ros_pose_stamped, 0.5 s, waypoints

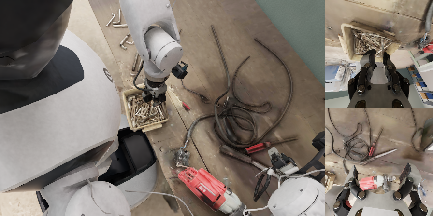R 460 -348 220, 55 14 -82, 26 -97 1, 120. L 233 16 90, -17 -16 -97, 23 -97 12, 18. Camera 145 -233 775, 14 30 -94, 91 -42 0
right_pose: {position: {x: 0.4602, y: -0.3478, z: 0.2201}, orientation: {x: -0.946, y: -0.128, z: -0.297, w: 0.035}}
right_gripper: {position: 0.1202}
left_pose: {position: {x: 0.2326, y: 0.0155, z: 0.0898}, orientation: {x: 0.987, y: 0.111, z: -0.095, w: 0.071}}
left_gripper: {position: 0.0179}

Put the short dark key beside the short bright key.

left_pose: {position: {x: 0.2235, y: 0.0000, z: 0.0720}, orientation: {x: 0.988, y: 0.101, z: -0.098, w: 0.062}}
left_gripper: {position: 0.0182}
